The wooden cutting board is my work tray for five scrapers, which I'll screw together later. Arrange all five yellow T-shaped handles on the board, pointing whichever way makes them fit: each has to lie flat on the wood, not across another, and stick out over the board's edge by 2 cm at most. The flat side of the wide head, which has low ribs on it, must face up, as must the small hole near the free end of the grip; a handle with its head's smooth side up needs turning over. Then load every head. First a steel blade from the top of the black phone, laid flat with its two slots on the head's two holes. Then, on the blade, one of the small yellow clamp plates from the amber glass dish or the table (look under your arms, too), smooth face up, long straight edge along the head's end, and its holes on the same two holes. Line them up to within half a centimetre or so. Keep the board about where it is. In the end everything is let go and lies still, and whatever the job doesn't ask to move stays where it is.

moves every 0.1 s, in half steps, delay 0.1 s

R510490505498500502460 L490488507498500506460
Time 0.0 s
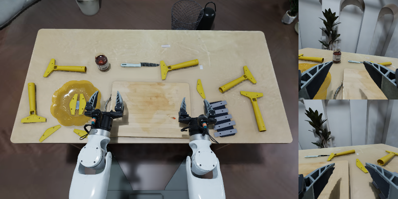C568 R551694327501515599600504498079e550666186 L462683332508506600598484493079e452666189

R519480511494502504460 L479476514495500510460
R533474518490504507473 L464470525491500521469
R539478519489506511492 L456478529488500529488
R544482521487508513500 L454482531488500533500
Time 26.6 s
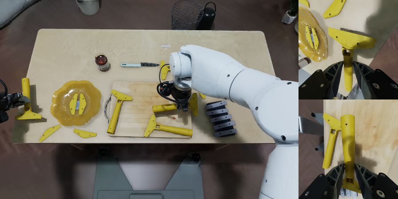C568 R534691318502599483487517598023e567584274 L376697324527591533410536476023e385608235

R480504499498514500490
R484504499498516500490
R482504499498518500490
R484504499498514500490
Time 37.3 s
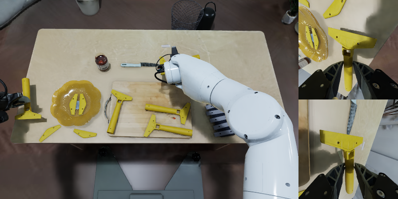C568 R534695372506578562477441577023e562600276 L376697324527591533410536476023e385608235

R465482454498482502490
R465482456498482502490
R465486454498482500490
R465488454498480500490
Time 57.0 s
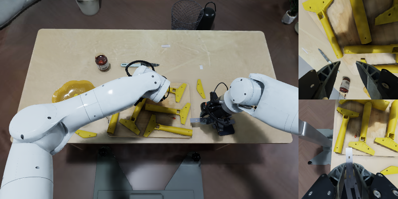C568 R555693305467594496495503600017e602583253 L494691337489593535448525418040e433623276

R441496518498506502500 L444502496492516505500e450462496
R441496520500506500500 L438500498494518506500
R441498522500508500500 L440502496492516505500
R439496520500508500500 L441502494492516503500
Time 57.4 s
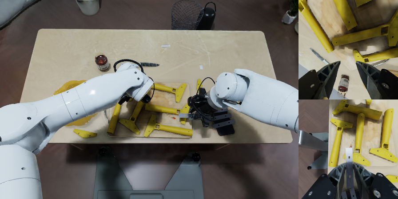C568 R544692309467594497501503600017e597583258 L483691336490595531437518424040e424618274

R441498520500508500500 L441502494492516503500
R441498520500506502500 L441504492492516505500e459470485
R441500520498506502500e475522522 L441504494492518503500e461468487
R441498520498508500500e475522522 L438502496492518505500
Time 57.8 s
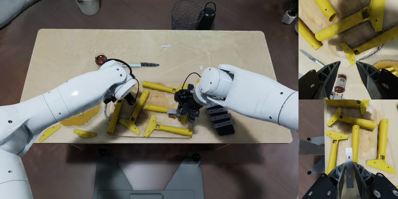C568 R533691313467594498506504600017e591585263 L472693334492596526428513432040e415615270

R437498518498508502500 L439504494492516505500
R439498520500508502500 L443506492492518503500
R441500520500508500500 L443506494494516500500
R441502520500508500500 L441506494494516500500
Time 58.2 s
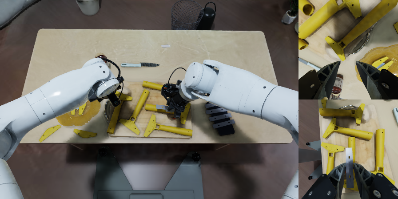C568 R521691317466594499512505599017e585588268 L460693333493597522419507442040e408611267

R439502520500508502500 L441506492492518503500
R441502518498508502500 L441508492492516503500
R441500518498508500500 L441508494492516503500
R441502520500508500500 L439508494492516503500
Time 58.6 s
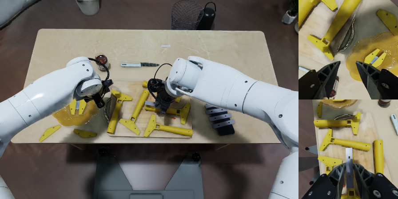C568 R510691320466594500518506598017e578591272 L449695331495598517412503453040e403610262

R439502520500508502500e463530515 L439508494494516500500
R441504520498508502500e463532513 L439510494494516500500
R439504520498508502500 L439510492492516501500
R439504518498508502500 L443510494492516501500
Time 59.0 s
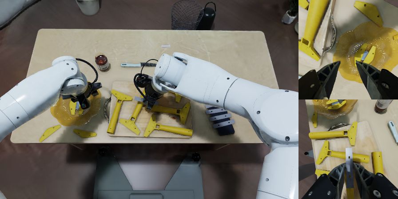C568 R499692324466594501524507597017e569595275 L438697329496599513406501466040e399609258

R441506518500508502500 L444512496494516500500
R451506516500508502500 L452512495494516500500
R457506513498508502500 L455512493492516501500
R475504510498506500500 L476508496496510500500
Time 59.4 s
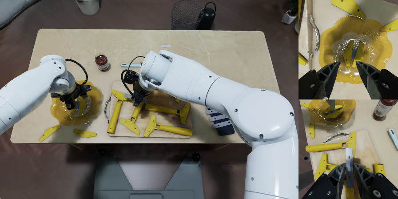C568 R489692327466594503528508596017e561599277 L429699329497600509403499477040e397608256

R476504508500506500500 L478506496496510500500
R474504508500508502500 L479508493494514498500
R478504502 L480508495496508500500
R484506503498506500500 L484508497496508500500
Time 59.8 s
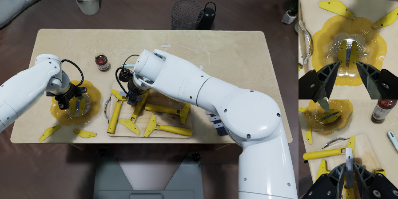C568 R484693329466594504533508594017e556601277 L424700328498600506401499487040e397608256

R484506505498506500500e478500502 L486508495494512498500
R482504503 L486506497494510498500e505486508
R491504509500504500500 L490506499496512498500e505484510
R489504509500508500500 L486504501496514500500
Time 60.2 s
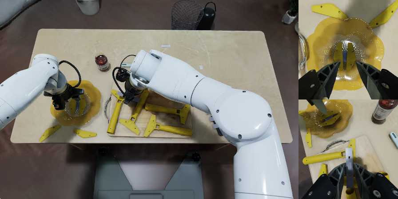C568 R481694330466594504536509593017e553602277 L421702327500600502400500495040e397607256

R490506503 L492504499496508500500
R490506499 L496506500498504500500
R490508501500502502500 L496510498498506500500
R492508501 L496506498
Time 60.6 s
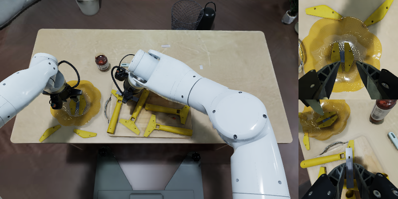C568 R480695331466594505538509592017e551602277 L420703327500600500400500501040e398606257

R494504498e492494501
R496500500e492492501
hold
hold
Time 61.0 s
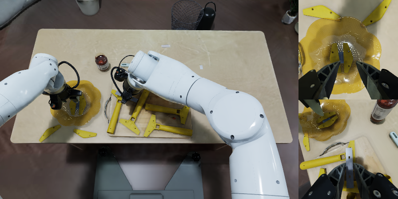C568 R479696330465594505539510592017e550602277 L419703327500600500400500502040e398605258

hold
hold
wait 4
R494502502 L500504500
R488504505 L500510498
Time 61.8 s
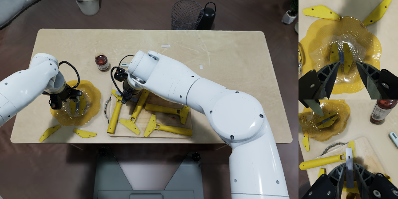C568 R479696331465594505539509592017e550602277 L419703327500600500400500502040e398606258

R488506503 L498512496500498500500
R492508503 L498512496
R492510503 L498512498e505486508
R492510503 L498512498e507482512
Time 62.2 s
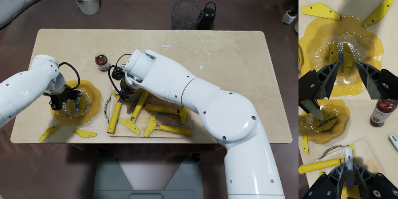C568 R476696332465594505539509592017e547603277 L419705326500600500400500501040e398606258

R490510503 L496506500
R490510503 L498506502
R492508501 L500508502
R494510502 L498508500
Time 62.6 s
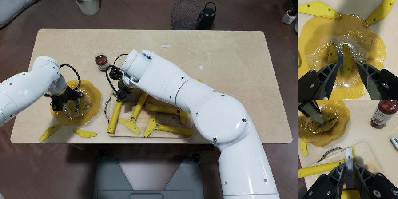C568 R474697333465594505539509592017e543605277 L419707326500600500400500501040e399604260

R492512503 L500508498e507486510
R492512501 L500508500e509482511
R496514500 L496502502
R500516500 L498502502
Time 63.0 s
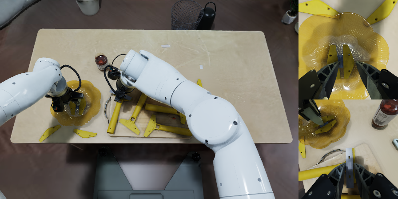C568 R472699334465594505539509592017e540607276 L419708326500600500400500501040e401602261

R502516498
R502514498 L500504500
R502508498 L498504500e509484509
R502506498 L498506500e511482511
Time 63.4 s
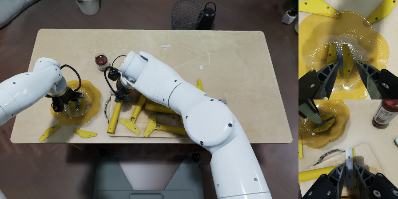C568 R472701334465594505539509592017e539609275 L419708326500600500400500501040e401602262

R500500500 L500500500
hold
hold
hold
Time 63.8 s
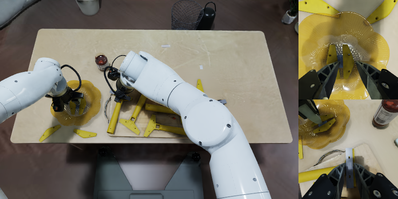C568 R472701334465594505539509592017e538609275 L419709326500600500400500501039e402600263

hold
L500502500
R502502500500500500514 L500502500500500498495
R500500500500500500509 L500500500500500498495
R500500500500500500505 L500502500500500500491
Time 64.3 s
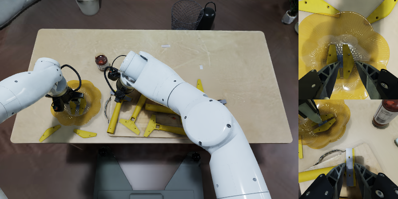C568 R472701334465594505539509592024e538609275 L420709327500600500400500501037e402600263

L500502500500500500491
L500500500500500500491
L500500500500500500491
L500500500500500500495
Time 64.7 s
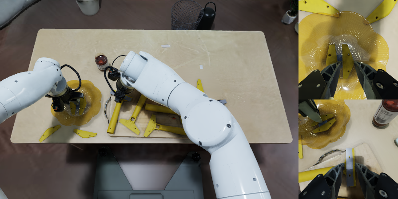C568 R472701334465594505539509592027e538609275 L419709327500600500400500501030e402600263

L500500500500500500495
R500490500 L500492500500500500495
R500480500 L500484500500500500506
R500458502 L498458500
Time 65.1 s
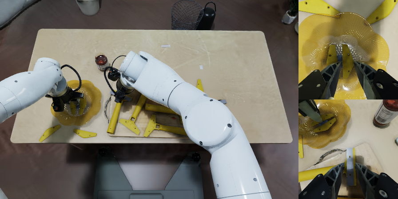C568 R472701334465594505539510592027e539608276 L420708326500600500400500501029e402599263

R498442502 L498436502e491454491
R496458504 L498454506e498462496
R496484504 L494480506
hold
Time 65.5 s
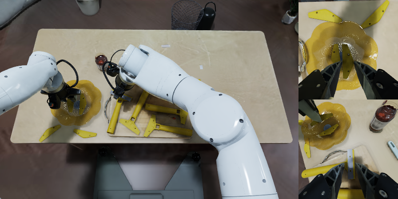C568 R472693334465594505539509592027e541603277 L419700326500600500400500501029e401594261

hold
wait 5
R516490495 L504492502
R533482490502498498500 L510484501500498500500
R551482490502494496500 L516480503500494500500
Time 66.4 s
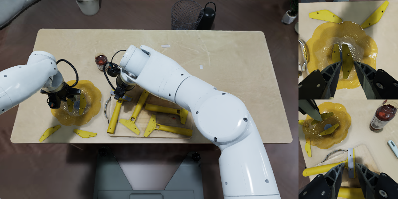C568 R474692333465594505539509592027e544602277 L420699326500600500400500501029e401593262

R551486484502492496500 L522482504500490500500
R557494486504492496500 L524484504498488500500e519474515
R557496484504490494500 L526486504498488502500e521474517
R559498484502490494500 L523486506500486504500
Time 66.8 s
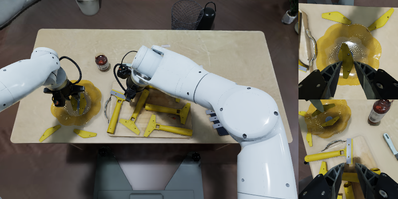C568 R485690331468594505534507594027e555596277 L425696327501600499400501493029e403590263

R559498484502492494500 L526488504500486502500
R561500486502492494500 L526490502498486502500
R557500486504490494500 L528492504498484500500
R559500484504492494500 L528492504500484500500
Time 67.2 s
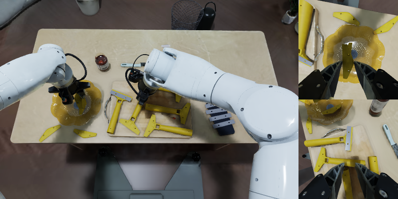C568 R496690328471596504528504596027e564592276 L430693328500600498402500481029e406587265

R559500484502492496500 L526492504500486502500
R559502486502492496500 L528494504498486502500
R559502484502492494500 L528494504498484502500
R559502482502490494500 L528494506500484502500
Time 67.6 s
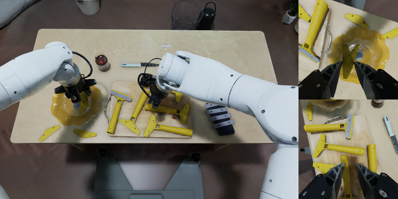C568 R508690325474596504523502597027e572588274 L436692328499600497405499470029e409586268

R559502484502490494500 L530494506500486500500
R559504484502492494500 L532494504498486500500
R559504484500492494500 L530496504498484502500
R559504484500492494500 L530496506500484502500
